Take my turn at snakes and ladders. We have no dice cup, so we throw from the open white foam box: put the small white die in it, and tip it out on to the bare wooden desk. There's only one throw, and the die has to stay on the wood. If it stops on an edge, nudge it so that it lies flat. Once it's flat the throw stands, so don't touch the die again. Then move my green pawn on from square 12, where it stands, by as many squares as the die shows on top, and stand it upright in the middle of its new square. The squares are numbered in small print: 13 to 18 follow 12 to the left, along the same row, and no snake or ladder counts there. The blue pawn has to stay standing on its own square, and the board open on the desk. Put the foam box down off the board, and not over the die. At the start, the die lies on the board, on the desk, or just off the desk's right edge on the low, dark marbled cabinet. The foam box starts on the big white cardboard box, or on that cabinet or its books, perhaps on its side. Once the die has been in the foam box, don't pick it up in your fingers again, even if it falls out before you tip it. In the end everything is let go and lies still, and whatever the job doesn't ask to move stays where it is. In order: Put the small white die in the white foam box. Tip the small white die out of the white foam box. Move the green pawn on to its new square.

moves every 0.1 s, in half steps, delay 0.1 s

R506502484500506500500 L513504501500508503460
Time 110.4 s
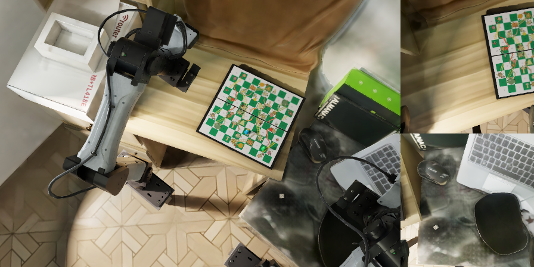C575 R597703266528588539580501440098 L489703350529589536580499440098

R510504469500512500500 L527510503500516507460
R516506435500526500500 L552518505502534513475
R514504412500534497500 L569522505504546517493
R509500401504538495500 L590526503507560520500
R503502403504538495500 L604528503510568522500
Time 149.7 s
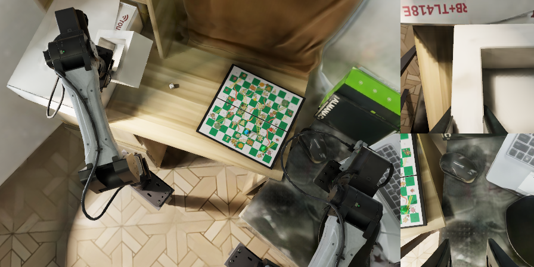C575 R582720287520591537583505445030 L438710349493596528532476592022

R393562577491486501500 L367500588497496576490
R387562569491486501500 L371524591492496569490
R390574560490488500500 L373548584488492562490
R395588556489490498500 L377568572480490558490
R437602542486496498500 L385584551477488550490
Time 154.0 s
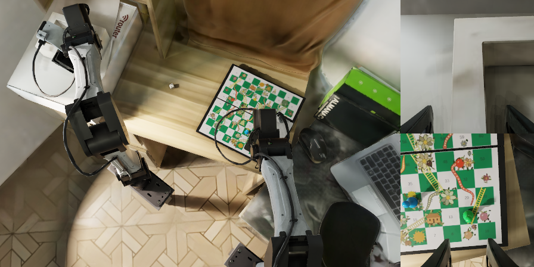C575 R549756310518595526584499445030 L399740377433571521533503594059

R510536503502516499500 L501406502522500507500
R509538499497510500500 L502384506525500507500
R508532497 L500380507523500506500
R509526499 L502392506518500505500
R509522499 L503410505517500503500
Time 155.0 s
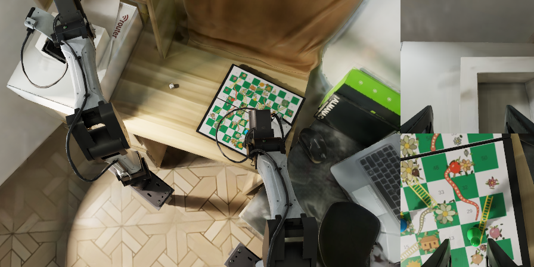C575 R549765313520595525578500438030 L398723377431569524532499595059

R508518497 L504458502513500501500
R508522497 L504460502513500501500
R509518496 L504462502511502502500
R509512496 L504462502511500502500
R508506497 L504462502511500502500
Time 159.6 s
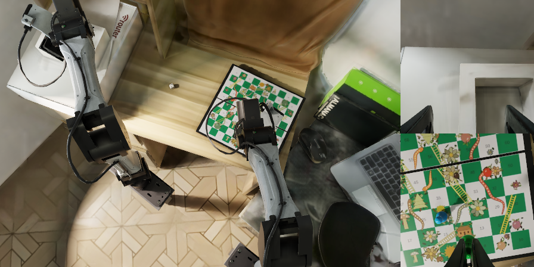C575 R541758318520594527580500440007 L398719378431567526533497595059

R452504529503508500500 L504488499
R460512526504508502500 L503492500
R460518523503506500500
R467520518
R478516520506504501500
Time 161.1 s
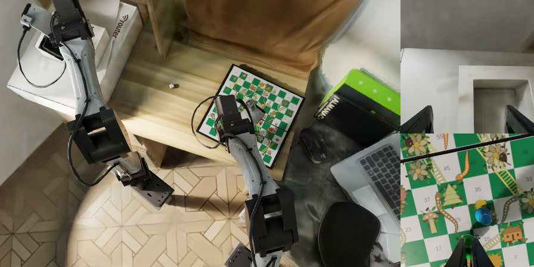C575 R532767323521594526578500437007 L399717378431566528532494594059

R492508499
R492506499
R492506499
R492506499
R492506499
R492506499
R492506499
R494506499
R497504500
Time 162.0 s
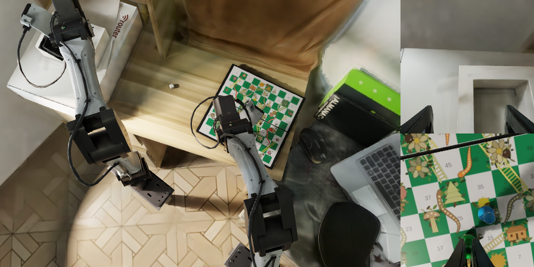C575 R531768323521595525578500437007 L399717378431566528532494594059

hold
hold
R494500499
R492500499500498500500
R494500499
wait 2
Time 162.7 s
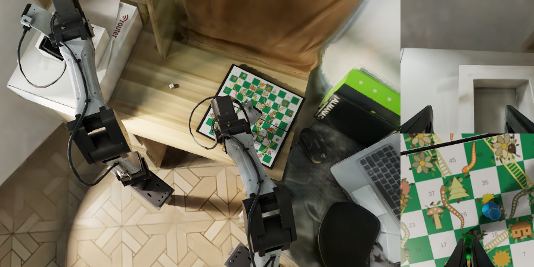C575 R530769323520595525578500438007 L399717377431566528532494594059

hold
R500500500499500498537
R500500500499500498537
R500500500500500500520
hold
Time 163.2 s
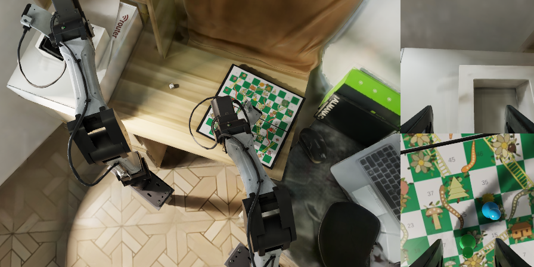C575 R530769323521595525578500438043 L399717377431566528532494594059

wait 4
R499470508508500501500
R497442517515500504500
R495414518517500503500
R495388518518500505500
R494366523518500505500
R492358527521500505500
R493390525518500505500
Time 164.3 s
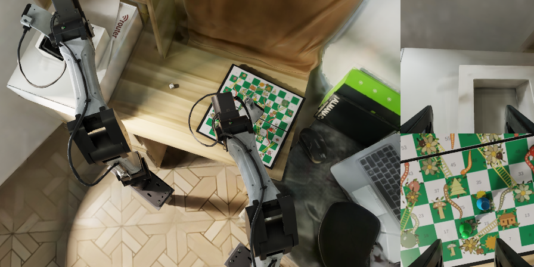C575 R530759323521595525578500438043 L399717377431566528532494594059

R495424518517500503500
R496450512512500504500
R499456508511500502500
R499456508511500502500
R499456508511500502500
R499456508511500502500
R499456508511500502500
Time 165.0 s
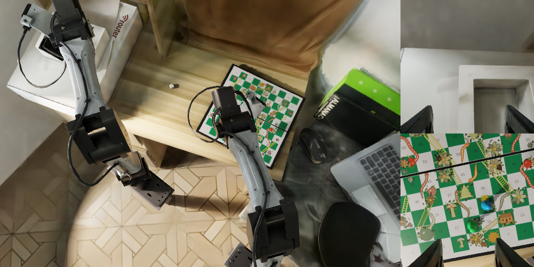C575 R529753324520594528578502438043 L399717377431566528532494594059

R499460508510500503500
R497470507508500501500
R498484504
R500496500
hold
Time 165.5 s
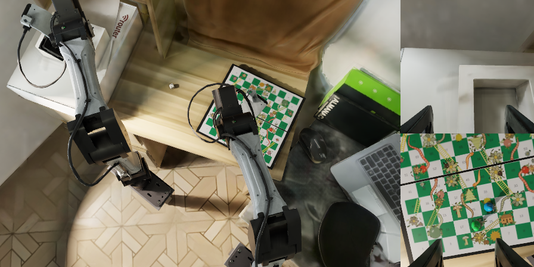C575 R529748325519593533578506438043 L399717377431566528532494594059

hold
hold
hold
hold
hold
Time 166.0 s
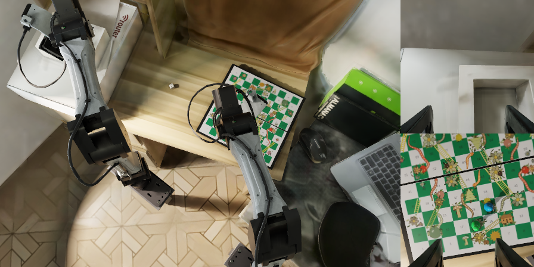C575 R529748325519593533578506438043 L399717377431566528532494594059

hold
hold
hold
hold
hold
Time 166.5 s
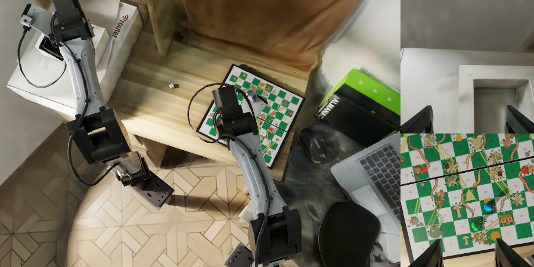C575 R529748325519593533578506438043 L399717377431566528532494594059

done
